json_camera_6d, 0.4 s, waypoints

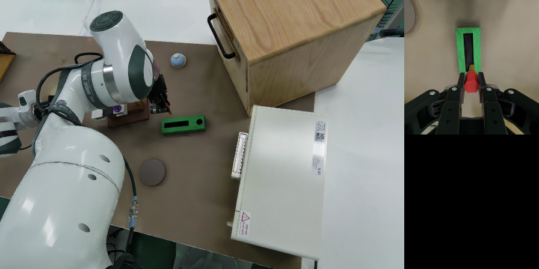R -118 -92 756, 20 37 91, 1 -92 38, 20. L -437 -116 845, 97 -22 -12, -19 -36 -91, 15. Camera 810, -18 -33 -93
{"right": {"position": [-0.118, -0.092, 0.756], "rotation": [-0.980, 0.069, 0.187, 0.008, -0.925, 0.381], "gripper": 0.020}, "left": {"position": [-0.437, -0.116, 0.845], "rotation": [-0.156, -0.907, 0.391, -0.191, -0.361, -0.913], "gripper": 0.015}}

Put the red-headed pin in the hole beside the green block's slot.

{"right": {"position": [-0.040, -0.073, 0.782], "rotation": [-0.984, 0.089, 0.155, -0.030, -0.938, 0.346], "gripper": 0.000}, "left": {"position": [-0.437, -0.116, 0.845], "rotation": [-0.155, -0.907, 0.391, -0.192, -0.361, -0.913], "gripper": 0.000}}
